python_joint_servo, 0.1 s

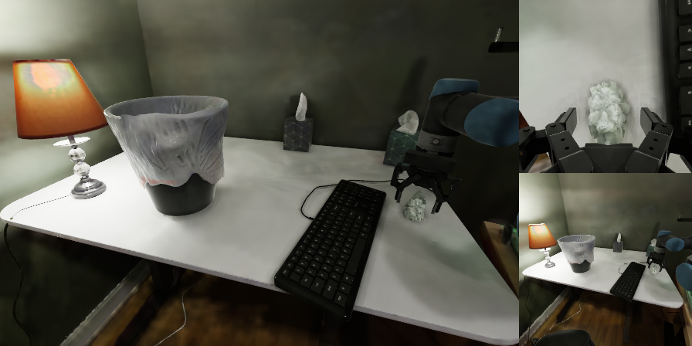R joints -244 -83 145 -152 -90 -143, 270 -241 34, 0 0 -100, 98 -18 0, 72. Camera 367 424 389, 44 -78 -44, -88 -48 0
arm.servo_j([-4.252, -1.450, 2.528, -2.645, -1.569, -2.496])
arm.gripper.move(0.072)

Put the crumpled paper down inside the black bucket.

arm.servo_j([-4.252, -1.434, 2.532, -2.664, -1.569, -2.495])
arm.gripper.move(0.030)
